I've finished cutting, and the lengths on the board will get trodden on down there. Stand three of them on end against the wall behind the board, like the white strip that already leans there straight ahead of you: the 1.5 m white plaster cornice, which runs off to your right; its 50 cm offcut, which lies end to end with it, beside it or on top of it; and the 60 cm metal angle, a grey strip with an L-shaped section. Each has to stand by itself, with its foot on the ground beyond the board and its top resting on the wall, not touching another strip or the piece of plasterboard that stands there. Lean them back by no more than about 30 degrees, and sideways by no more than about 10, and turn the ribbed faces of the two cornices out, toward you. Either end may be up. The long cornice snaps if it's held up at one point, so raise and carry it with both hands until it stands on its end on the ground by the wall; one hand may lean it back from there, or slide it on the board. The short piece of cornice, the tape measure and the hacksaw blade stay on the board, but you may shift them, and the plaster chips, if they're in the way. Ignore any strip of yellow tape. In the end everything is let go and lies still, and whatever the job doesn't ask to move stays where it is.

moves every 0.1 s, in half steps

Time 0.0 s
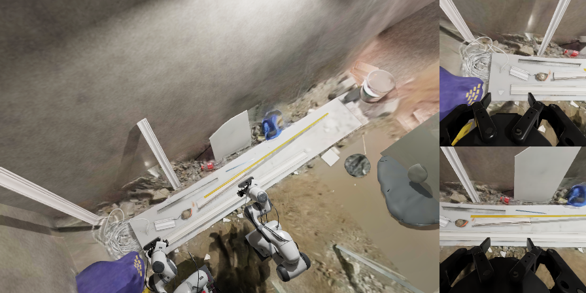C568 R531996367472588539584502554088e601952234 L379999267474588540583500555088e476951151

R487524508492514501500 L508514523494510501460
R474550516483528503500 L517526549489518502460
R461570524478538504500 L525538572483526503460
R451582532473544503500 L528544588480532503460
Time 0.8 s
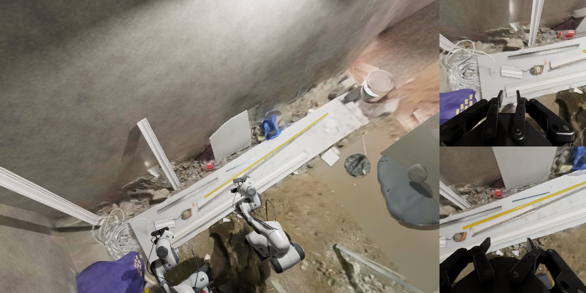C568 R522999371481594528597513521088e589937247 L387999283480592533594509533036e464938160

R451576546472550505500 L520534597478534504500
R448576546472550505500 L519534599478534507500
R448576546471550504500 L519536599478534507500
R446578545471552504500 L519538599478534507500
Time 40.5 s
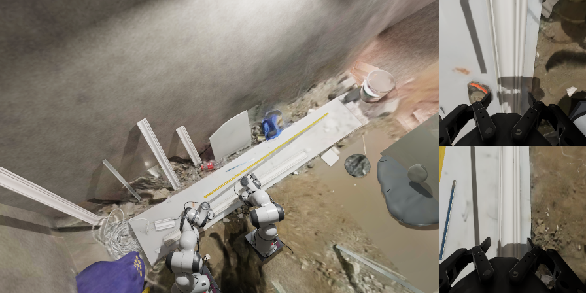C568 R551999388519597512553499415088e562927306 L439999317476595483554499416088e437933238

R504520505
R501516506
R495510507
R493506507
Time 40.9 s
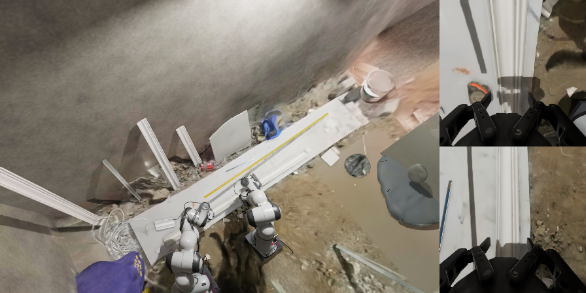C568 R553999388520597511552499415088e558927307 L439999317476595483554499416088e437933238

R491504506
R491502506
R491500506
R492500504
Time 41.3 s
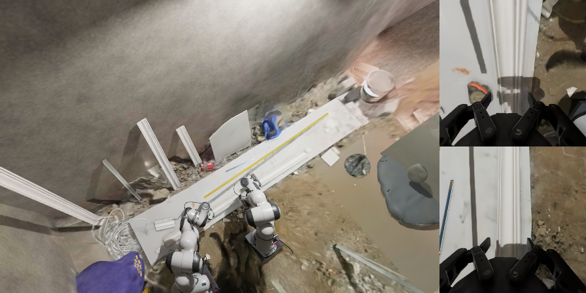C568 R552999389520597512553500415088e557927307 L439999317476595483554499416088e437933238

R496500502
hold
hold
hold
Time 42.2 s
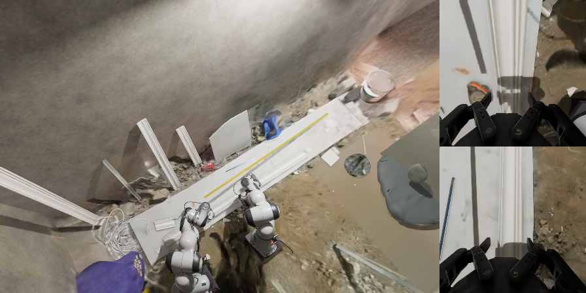C568 R551999389518598513554501416088e555928308 L439999316476595483554499416088e437934239

R513554509 L486558500
R518554510 L486562500
R518550510 L486560500
R514542512 L487554501
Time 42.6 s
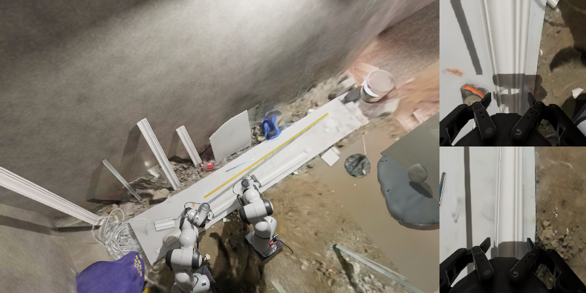C568 R553999389518597513554501416088e546932314 L437999315474595482554498416088e436936243

R510534514 L489546502
R506524516 L492538501507500497500
R504520515 L493534503507500497500
R502518514 L494532501507500497500
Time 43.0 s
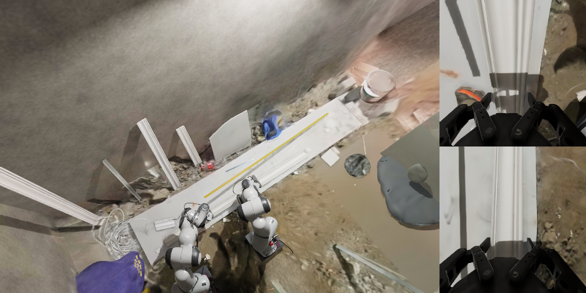C568 R554999389519597513554500416088e543935318 L436999315475595482554498416088e435938245

R504518512 L494532498
R504520512 L493534495
R504514512 L495530497
R501510513 L497524498
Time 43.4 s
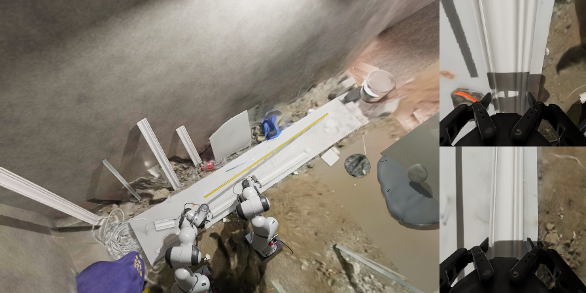C568 R555999390519597513554501416088e542936320 L436999315475595482554498416088e434938246

R499504512 L497518500
R499502512 L499514502
R498500510 L499514502
R498500510 L498512499
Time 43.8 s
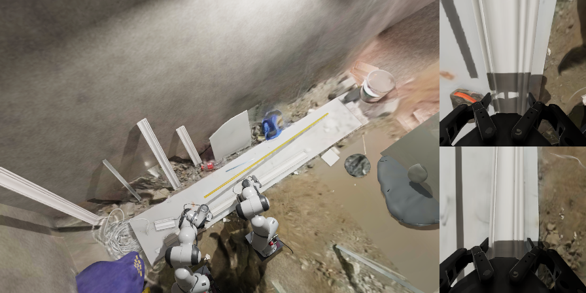C568 R555999390519597513554501416088e542936321 L435999315475595483554499416088e434939247

R499502509 L500510497
R499502504 L501504498
hold
hold
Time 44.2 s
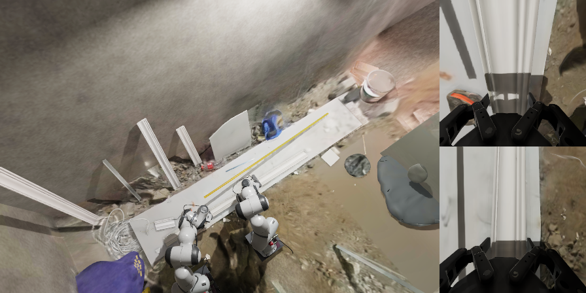C568 R554999391519597513554501416088e541937321 L435999315476596484554500416088e434939247

hold
hold
hold
L497498500
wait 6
R500498500499500502460 L499498502499500502460
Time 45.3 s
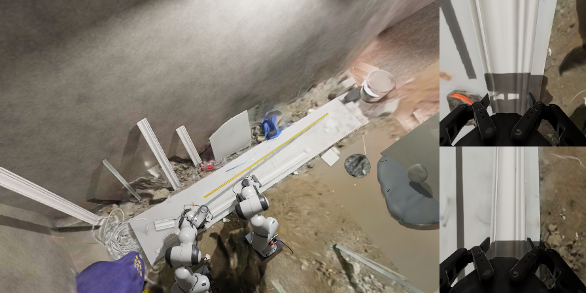C568 R555999391520597513554500416087e541937321 L436999315476596484554500416087e434939247

R500498500499500502460 L499498502500500500460
R500498500499500502460 L499498502500500500460
R498498499499500502460 L499498502500500500460
R500498500499500502460 L499498502500500500460
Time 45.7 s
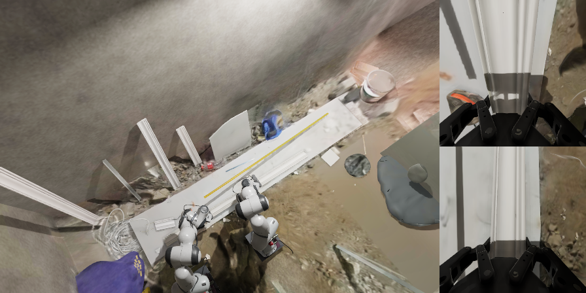C568 R555999391519597513554500416078e541937321 L436999315476596484554500416079e434939247

R500498500500500500460 L499498502500500500460
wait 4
R501498498 L500498500
hold
R501480498 L500488500
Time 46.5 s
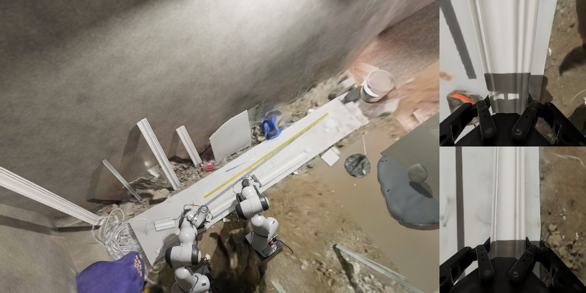C568 R554999391519597512554500416078e541937321 L436999315476596484554500416079e434939247

R501464498501500498490 L502478501501500498490
R500442500502500497490 L502466501501500496490
R499424502503500495490 L502454501502498494490
R491412509503498495490 L496444502502498494490
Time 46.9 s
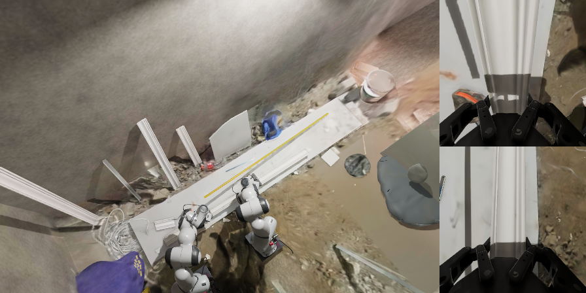C568 R555999393522596514554500416078e542934315 L436999316477596485554500416079e435938245

R481406516503496495490 L493438503505496493490
R473408520502494497490 L490436500505494493490
R465410532504492498490 L489438502505492493490
R461410538505490496490 L490440503505490493490
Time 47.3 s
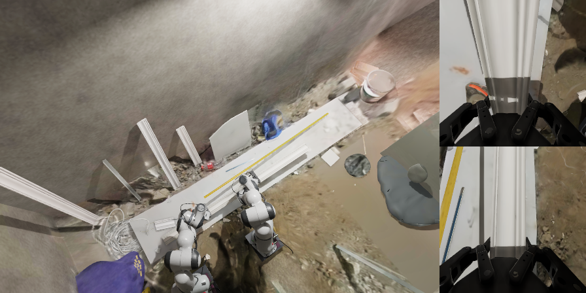C568 R552999396525596516555500417078e551929307 L434999318480597487555500416079e435935240

R459412545505490496490 L491444506505488493490
R454414551505488496490 L491448509505488493490
R451416559507488497490 L489448512507488493490
R450416560508488496490 L489450516507488493490
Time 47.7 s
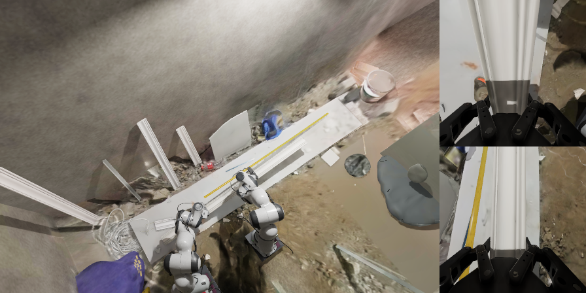C568 R547999402525595518558500419078e563926306 L432999320483598488558500418079e435933236

R448414564509488494490 L489452519507486493490
R446412567510488492490 L487452522507486493490
R445412569513488492490 L486452524507486493490
R446408570513488492490 L489452526509486494490
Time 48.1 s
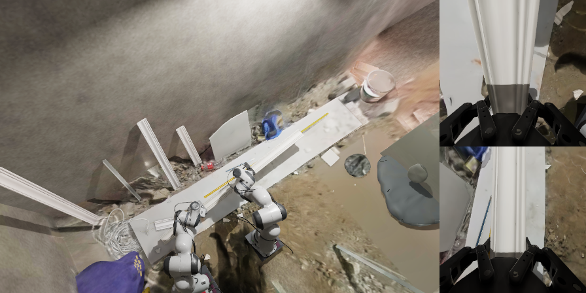C568 R541999409525594521561502421078e566926306 L429999323485598491561502421079e435931233

R446406570514488490490 L489452526509486494490
R447404568514488490490 L492454526509486494490
R450400565514488490490 L490452528510488492490
R450396560516490492490 L490452528510488492490
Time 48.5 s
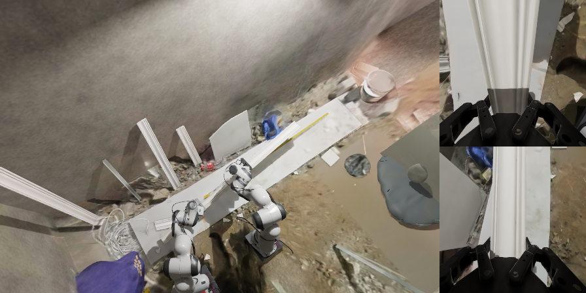C568 R535999415526593526564504424078e566926305 L427999326487599494564504423079e435930231

R451394559516490492490 L492452529512488494490
R453392557517490493490 L493450531512488494490
R454390558517490493490 L494450533513488495490
R454390558519490494490 L493452534515488493490
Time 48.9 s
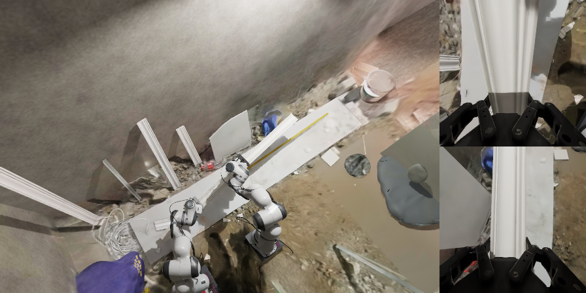C568 R529999422526591532567506426078e567926305 L425999330489599499567507426079e435929229

R453388557520490492490 L494454537516488494490
R451386559520490492490 L492456539516488494490
R451384559522490493490 L494456540516488494490
R451384559522490493490 L495458543519488494490
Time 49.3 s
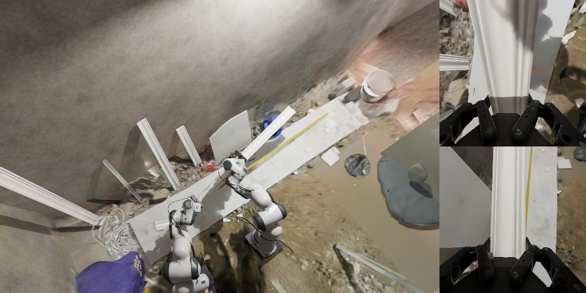C568 R525999428526589538570510429078e567926305 L424999334489599505569511429079e435928227

R450382560523488494490 L495458545519488494490
R450382560523488494490 L495460545519488494490
R447380561525488493490 L497460547518486495490
R446378563525488493490 L498460548520486497490
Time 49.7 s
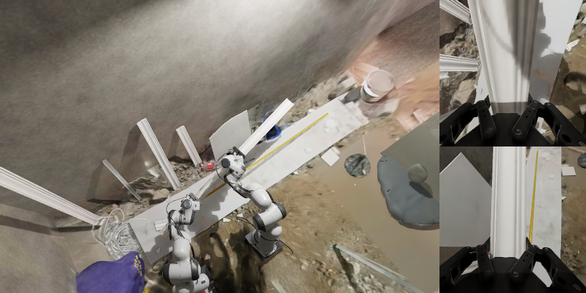C568 R521999434524586544572515432078e566926304 L422999339490599512571515432079e436928225

R444378563527488492490 L498462548521486495490
R444378563527486492490 L498462548521484495490
R442378562527488492490 L497462549521484495490
R443380560527488492490 L499462550520484497490
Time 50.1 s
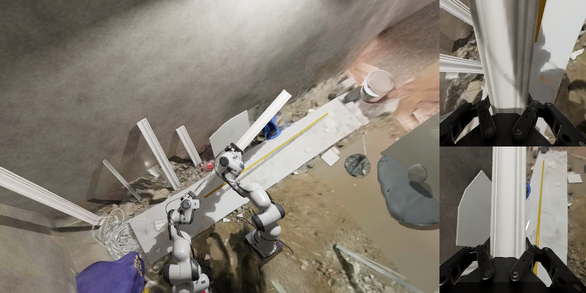C568 R516996440522583552575520436078e564926304 L422999345489598519574521436079e436928225

R442378562529486493490 L499462553521484498490
R440378561531486495490 L498462555521484498490
R440378561531486495490 L497462557521484498490
R440376561532486496490 L499462558523482499490
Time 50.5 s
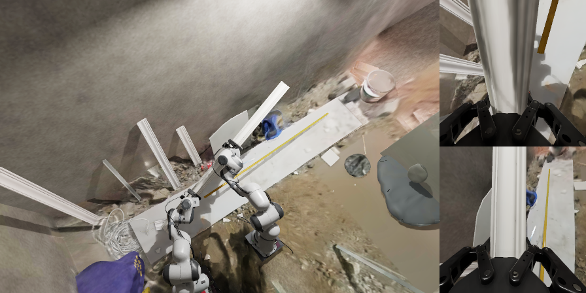C568 R512983446520578559577525441078e562926304 L422999351488596527576526441079e436928225

R439374560532484496490 L501462562524482497490
R440374558532484496490 L502464563524482497490
R441372556533484494490 L504466564526482498490
R442370555535484495490 L504466567526482498490
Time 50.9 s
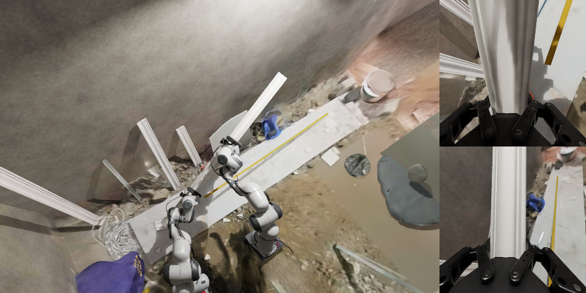C568 R508970451515572568580532448078e560926304 L422999357486592536579532448079e436928225

R443372553535486495490 L503468568526482498490
R447370548535486495490 L507468571526482498490
R449368545538486495490 L509470575527482497490
R450366543538486495490 L512470574528482498490
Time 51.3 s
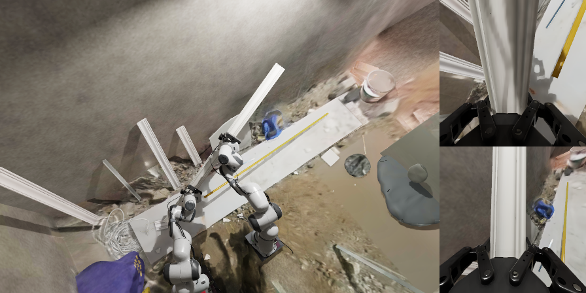C568 R505958456510566575582537456078e560926304 L423999363482588543581538456079e436928225

R451364539538486495490 L513472575528482498490
R450362536538486495490 L515470576529482496490
R451364534538486495490 L515470576529482496490
R451362532541486494490 L516470578529482496490
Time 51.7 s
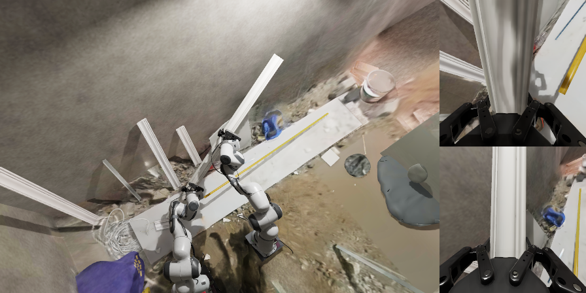C568 R503944459504557582583544466078e560926304 L425999371477582553583545466079e436929228

R449364528541486494490 L516472578529480496490
R450370526539486493490 L519474574528482495490
R455392519533490494490 L515482562522484493490
R454402517532490493490 L513486555519486494490
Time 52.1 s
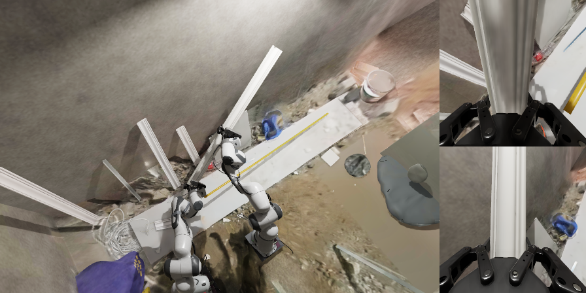C568 R501929462497546589585548478078e560926304 L428999380472574561584550478079e436930232

R452412513529490493490 L509488550519486494490
R450414512529490493490 L508490547516486494490
R451420510526492494490 L508490545516486494490
R454426509525492493490 L507492542515488493490
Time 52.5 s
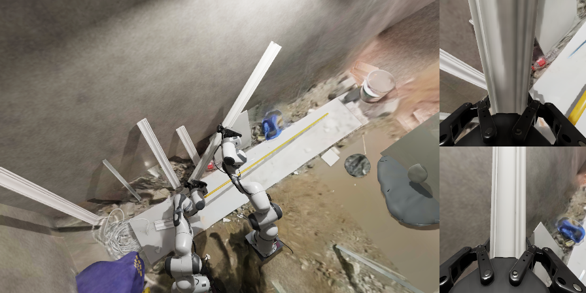C568 R500922463494540592585550484078e560926305 L429999384470570564585551484079e436931234

R454432507523492494490 L505494535512488494490
R454438507522494493490 L503494534512488494490
R454440507521494495490 L501496530509488494490
R452440506521492495490 L501494530509488494490
